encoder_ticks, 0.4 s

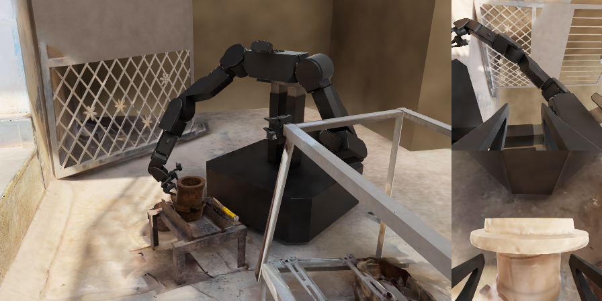R joints -37 36 100 -32 44 17 -70, 365 -376 97, -48 47 -74, 69 72 0, 98. L joints -7 -27 10 127 126 30 -79, 349 142 542, -2 -100 6, 1 6 100, 37. Torso joints 303. Base. Camera 1589 1047 989, -70 -63 -34, -67 74 0
1623,2462,3182,1690,2549,2247,1248,98,1970,1744,2156,3490,3482,2384,1150,37,303,0,0,2048

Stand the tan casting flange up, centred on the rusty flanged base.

1623,2441,3185,1719,2549,2242,1227,99,1970,1744,2156,3490,3482,2382,1149,38,303,0,0,2048
